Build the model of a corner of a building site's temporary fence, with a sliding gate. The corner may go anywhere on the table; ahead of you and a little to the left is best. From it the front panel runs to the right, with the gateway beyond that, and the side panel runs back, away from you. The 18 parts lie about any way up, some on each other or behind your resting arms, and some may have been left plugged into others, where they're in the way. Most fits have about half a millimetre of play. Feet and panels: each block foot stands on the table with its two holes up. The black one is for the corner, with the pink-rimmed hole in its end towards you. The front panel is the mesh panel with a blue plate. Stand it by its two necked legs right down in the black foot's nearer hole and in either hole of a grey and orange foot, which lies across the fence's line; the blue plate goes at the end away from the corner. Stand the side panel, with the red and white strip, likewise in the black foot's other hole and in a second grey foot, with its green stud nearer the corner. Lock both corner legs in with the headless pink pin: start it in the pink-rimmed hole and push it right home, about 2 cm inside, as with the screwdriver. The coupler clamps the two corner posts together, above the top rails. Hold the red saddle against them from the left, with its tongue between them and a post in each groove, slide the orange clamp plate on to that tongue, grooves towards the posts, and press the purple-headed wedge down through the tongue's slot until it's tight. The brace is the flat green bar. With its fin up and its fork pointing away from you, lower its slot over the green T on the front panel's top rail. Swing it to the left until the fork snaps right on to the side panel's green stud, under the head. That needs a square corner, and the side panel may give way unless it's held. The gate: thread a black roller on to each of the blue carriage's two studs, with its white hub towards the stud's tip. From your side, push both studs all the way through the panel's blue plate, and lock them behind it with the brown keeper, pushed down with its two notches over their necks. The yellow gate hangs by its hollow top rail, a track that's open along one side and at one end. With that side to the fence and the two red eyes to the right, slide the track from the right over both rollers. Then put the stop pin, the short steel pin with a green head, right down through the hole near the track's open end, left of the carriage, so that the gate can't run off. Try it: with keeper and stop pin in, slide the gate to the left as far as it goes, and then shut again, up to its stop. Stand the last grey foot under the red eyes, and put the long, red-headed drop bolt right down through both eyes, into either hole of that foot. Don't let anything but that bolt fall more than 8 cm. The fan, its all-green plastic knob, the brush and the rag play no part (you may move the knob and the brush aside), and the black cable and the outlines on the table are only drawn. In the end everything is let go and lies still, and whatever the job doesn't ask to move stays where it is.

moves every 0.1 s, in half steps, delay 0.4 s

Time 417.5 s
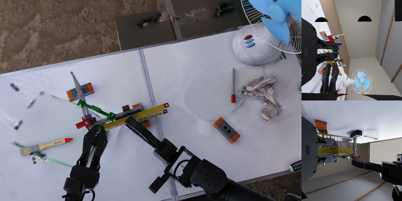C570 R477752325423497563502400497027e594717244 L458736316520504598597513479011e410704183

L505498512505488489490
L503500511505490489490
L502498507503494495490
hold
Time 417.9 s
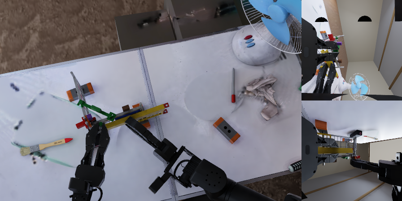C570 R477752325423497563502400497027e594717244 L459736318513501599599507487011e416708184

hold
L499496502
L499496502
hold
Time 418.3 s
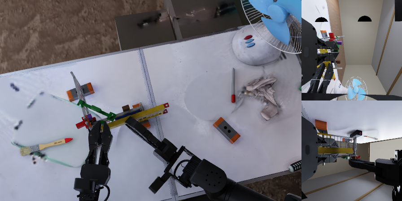C570 R477752325423497563502400497027e594717244 L460737319508498600600502492011e421712184

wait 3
L499504498504500499509
L499508496508500500500
L499512496
L501506498
hold
L502502501
L502506501
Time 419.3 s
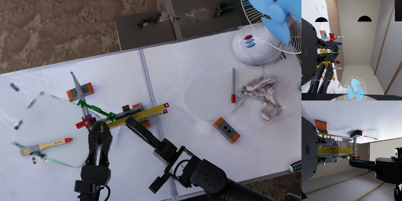C570 R477752325423497563502400497027e594717244 L460737319507495600600502493012e422713185

L502508501
L502508501
L500508500
L500508500
L500508500
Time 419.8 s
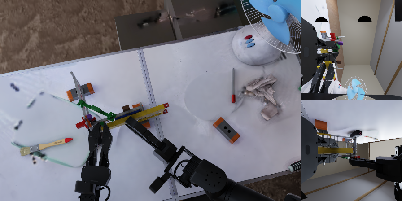C570 R477752325423497563502400497027e594717244 L460738319507495600600502493012e423714185

L500510500
L500508500
hold
hold
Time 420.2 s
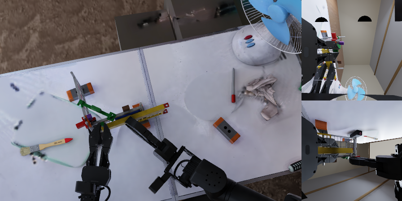C570 R477752325423497563502400497027e594717244 L460739319507494600600502493012e424714185

hold
L502504501
L500510500
L500512500
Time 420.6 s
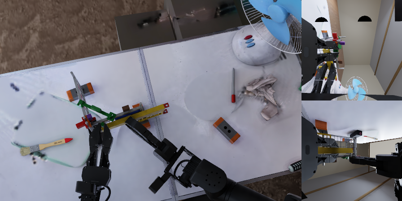C570 R477752325423497563502400497027e594717244 L460740319507495600600502493012e424714186

L500512500
L500508500
L500508500
L500510500
L500508500
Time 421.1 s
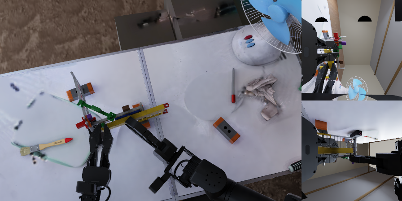C570 R477752325423497563502400497027e594717244 L460742319507495600600502493012e425715186

L502508501
L501510502
L500508500
hold
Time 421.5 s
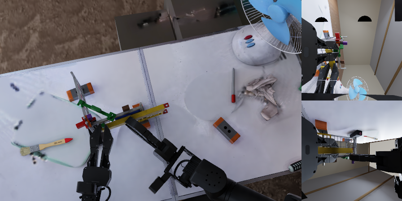C570 R477752325423497563502400497027e594717244 L459744319507495600600502493012e426715187

hold
hold
hold
L500500500500500500514
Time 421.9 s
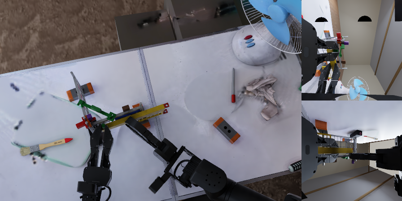C570 R477752325423497563502400497027e594717244 L459745319507495600600502493012e427716187

L500500500500500500510
L500500500500500500507
hold
hold
hold
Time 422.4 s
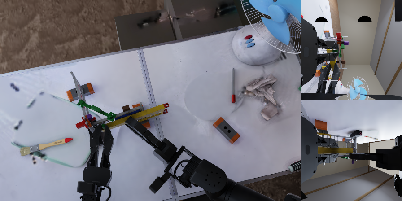C570 R477752325423497563502400497027e594717244 L459745319507494600600502493017e427716187

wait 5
L498502475
L497504448
L483504433494500500500
L470500434487500501500
L475496460491500502500
L474494464487500501500
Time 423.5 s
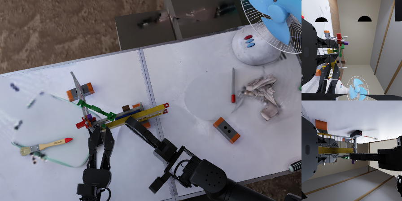C570 R477752325423497563502400497027e594717244 L459745316507494600600503493021e425715185

L459492460482500499500
L455490457481500501500e444434460
L476490473487500501500e472458474
L481494478490500499500
